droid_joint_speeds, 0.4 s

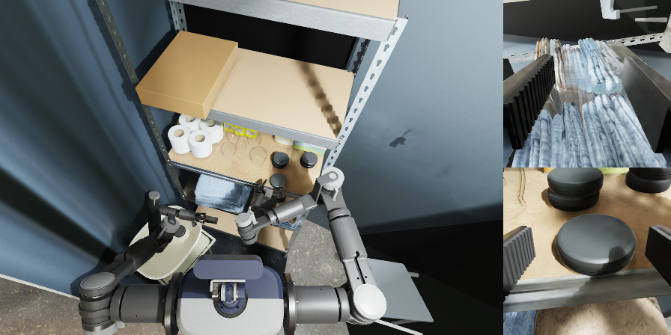R joints -1 99 -4 -105 31 129 115, 511 -167 46, 87 -34 -36, -37 -93 0, 74. L joints -132 -102 34 -37 -22 110 -140, 458 121 -273, -12 -98 -17, 15 15 -98, 49. Camera -103 -34 1136, 54 -2 -84, 0 -100 3

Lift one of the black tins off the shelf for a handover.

[-0.07, -0.03, -0.06, 0.03, -0.05, -0.06, 0.02, 0.01, 0.00, 0.01, 0.00, 0.01, 0.00, -0.01, 0.00, 0.36]
